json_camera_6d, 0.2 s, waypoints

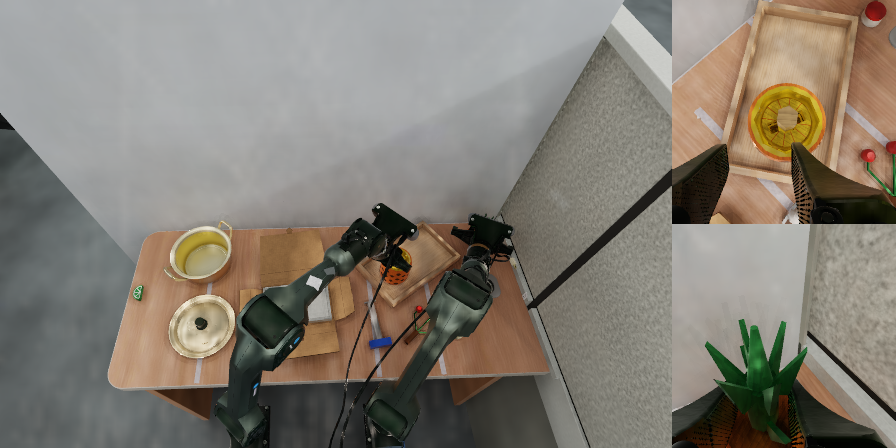R 430 13 1137, 38 -45 81, 91 34 -23, 30. L 124 69 973, 31 20 93, 75 55 -36, 41. Camera 1001, 0 -56 -83
{"right": {"position": [0.430, 0.013, 1.137], "rotation": [0.175, -0.826, -0.536, 0.910, 0.343, -0.232], "gripper": 0.030}, "left": {"position": [0.124, 0.069, 0.973], "rotation": [0.585, -0.811, -0.022, 0.751, 0.551, -0.364], "gripper": 0.041}}

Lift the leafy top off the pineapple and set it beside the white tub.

{"right": {"position": [0.430, 0.013, 1.137], "rotation": [0.176, -0.825, -0.537, 0.910, 0.344, -0.232], "gripper": 0.004}, "left": {"position": [0.137, 0.074, 0.979], "rotation": [0.593, -0.805, -0.009, 0.746, 0.553, -0.372], "gripper": 0.040}}
